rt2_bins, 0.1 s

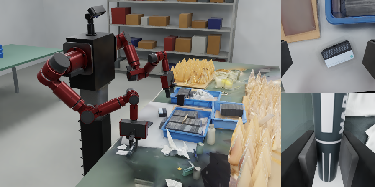R 407 -315 27, -1 -1 -100, -100 -9 1, 21. L 466 232 155, 20 -1 -98, -5 -100 0, 78. Camera 945 -1676 869, -32 88 -34, 94 34 0

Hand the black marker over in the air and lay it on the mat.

0 129 135 142 130 124 130 198 128 128 128 128 128 128 1
